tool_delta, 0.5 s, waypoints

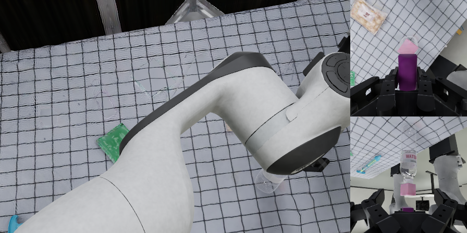R 315 843 377, -51 52 -69, 80 0 -60, 85. L 213 794 253, 0 100 0, 71 0 -70, 28. Camera 1109, 0 92 39, 100 0 0

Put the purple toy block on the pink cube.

R500500500500500500501 L532500527500500500472
